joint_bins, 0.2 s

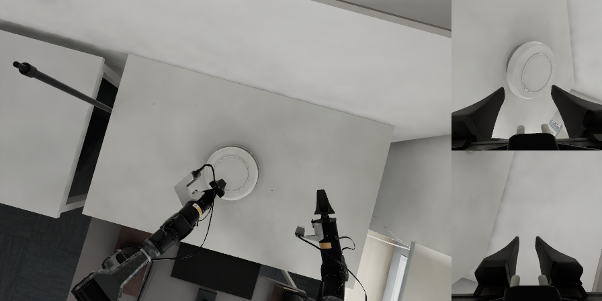R joints -5 83 -34 -45 -44 -71, 397 -229 234, 91 38 -14, 4 26 96, 28. L joints -36 88 -54 3 27 -97, 313 80 124, 46 -29 -84, 69 -47 55, 87. Camera 400 64 1264, 4 1 -100, 27 -96 0

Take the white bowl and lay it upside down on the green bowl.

128 128 128 128 128 128 82 128 129 128 128 128 129 254
